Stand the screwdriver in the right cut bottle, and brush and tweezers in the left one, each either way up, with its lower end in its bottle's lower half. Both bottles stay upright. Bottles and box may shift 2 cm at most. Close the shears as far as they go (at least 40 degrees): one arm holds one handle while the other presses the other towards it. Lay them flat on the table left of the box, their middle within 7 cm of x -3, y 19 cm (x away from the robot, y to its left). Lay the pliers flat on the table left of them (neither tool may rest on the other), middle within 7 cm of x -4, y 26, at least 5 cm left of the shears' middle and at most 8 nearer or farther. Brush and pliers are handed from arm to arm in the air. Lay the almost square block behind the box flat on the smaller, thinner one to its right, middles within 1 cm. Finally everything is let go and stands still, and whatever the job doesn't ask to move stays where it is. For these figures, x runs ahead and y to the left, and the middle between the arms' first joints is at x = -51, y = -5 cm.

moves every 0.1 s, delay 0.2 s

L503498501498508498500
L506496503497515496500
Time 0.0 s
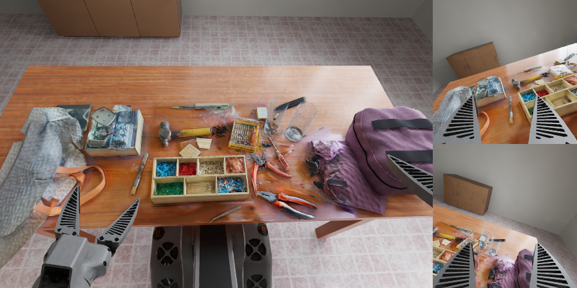C559 R588581296496538592595472515119e622597172 L445636294501539592596525488119e459598133

L508490507497518495500e453532522
L509488508498519495500e445533529
L511489508497520496500
L509491507497519495500
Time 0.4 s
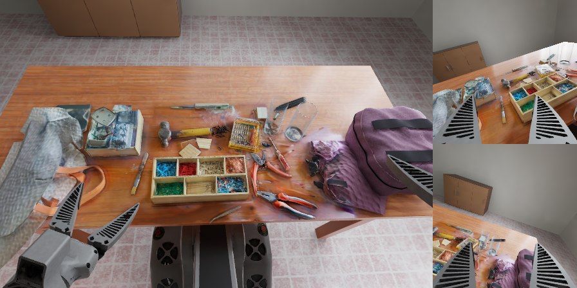C559 R588581296496538592595472515119e622597172 L447635294525543587592518464119e447607139

L507490507497518494500
L505491507496518494500
L503490507495517494460e436495541
L500489507494517494460e434484540
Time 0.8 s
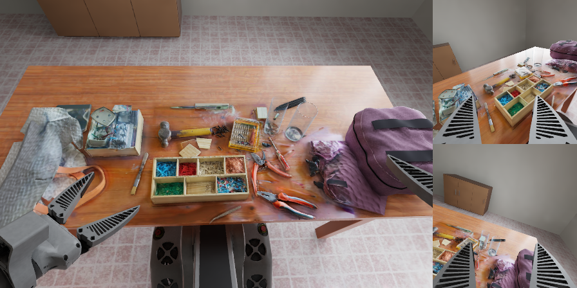C559 R588581296496538592595472515119e622597172 L450632295551544574580507441119e426614154

L496493506492516494464
L494491508490514492489
L496494515487510493495e453474551
L500498521484507494500e455466554
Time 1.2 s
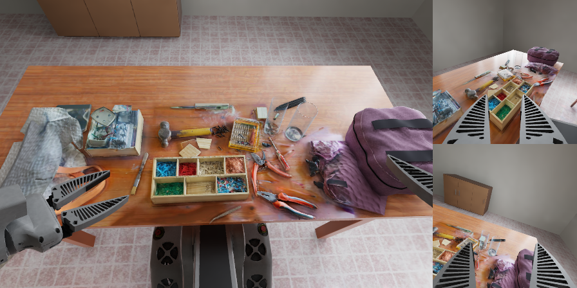C559 R588581296496538592595472515119e622597172 L450629297571544555565491424062e404609171

L505509526484502500500
L510514529485497503500
L510509522489497503500
L511509522491496505500e488481535
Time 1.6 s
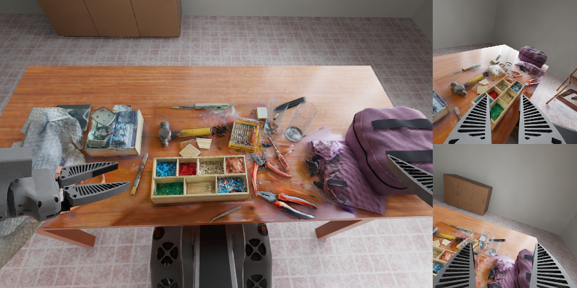C559 R588581296496538592595472515119e622597172 L453633306575552541561471426062e391601190

L516515524490494507500e491483541
L511515520491495507500
L512512522492496508500
L516514525492495509500
